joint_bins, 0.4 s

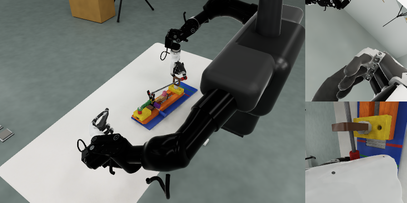R joints 92 -6 -44 54 -21 45 -20, 358 -185 79, -68 16 -72, 72 -8 -69, 16, tips -36 127 219, -31 160 204, -40 120 158, -60 125 150, -80 130 142. L joints -22 57 -45 -58 -5 -45 17, 424 336 208, 44 -84 33, 68 6 -73, 28, tips 36 123 223, 32 167 207, 41 123 159, 61 128 151, 82 134 144. Camera -118 796 841, 43 -62 -65, -82 -57 0

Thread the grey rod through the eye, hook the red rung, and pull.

121 129 129 122 120 126 139 0 128 128 128 128 128 128 128 128 128 128 128 128 128 128 128 128 128 128 128 128 128 128 90 128 128 128 128 128 128 128 128 128 128 128 128 128 128 128
